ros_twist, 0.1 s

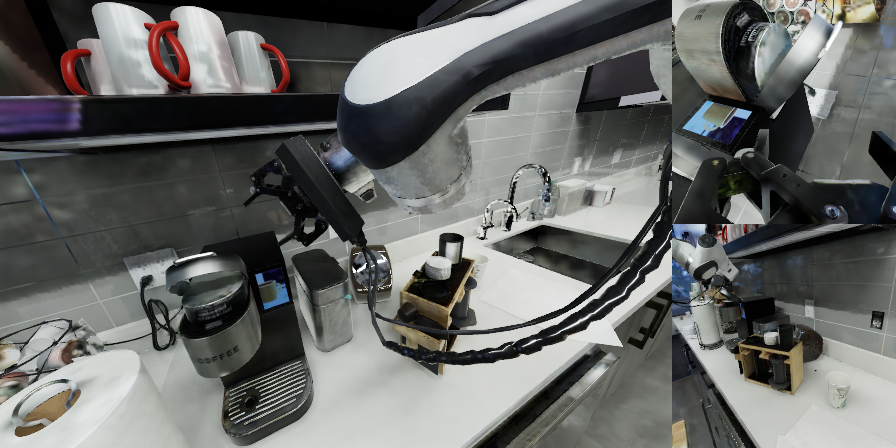R 537 543 434, 42 75 -51, 24 45 86, 87. Camera 147 519 550, 90 -26 -34, -31 -94 -11

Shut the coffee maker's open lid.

twist: {linear: {x: 0.000, y: 0.000, z: 0.000}, angular: {x: 0.00, y: 0.00, z: 0.00}}
gripper: {position: 0.087}
